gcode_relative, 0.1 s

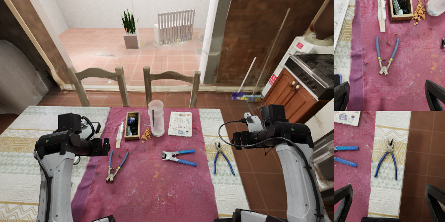R 272 -317 298, 43 3 -90, 5 -100 -1, 98. L 273 325 293, 43 -1 -90, -1 -100 0, 98. Camera -47 29 855, 68 -2 -73, -4 -100 -1

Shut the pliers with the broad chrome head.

T1 G91 G1 X2.9 Y8.2 Z-6.7 A-0.2 B0.8 C2.4 S98.2
T2 G91 G1 X2.4 Y0.8 Z-15.0 A0.0 B1.7 C-0.5 S98.2
